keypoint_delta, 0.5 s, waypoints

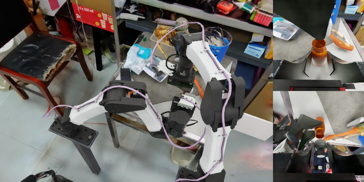R 214 715 527, -2 100 0, 26 0 97, 37. L 219 799 520, 35 0 94, 94 0 -35, 44. Camera 854, 0 81 58, 100 0 0

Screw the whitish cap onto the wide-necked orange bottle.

R499507503512500531493500461 L500500500459500515542500485
